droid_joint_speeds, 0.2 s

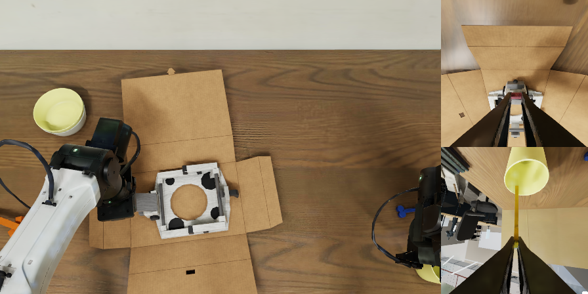R joints -16 80 62 -72 53 -93, 180 -445 194, -24 -77 -59, 96 -26 -5, 6. L joints -10 101 74 -62 0 -107, 315 203 88, 1 1 -100, 99 14 1, 18. Camera 151 3 818, 37 0 -93, 1 -100 0

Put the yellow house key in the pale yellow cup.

[0.01, 0.06, -0.41, 0.46, 0.01, 0.03, 1.00, 0.00, 0.00, 0.00, 0.00, 0.00, 0.00, 1.00]
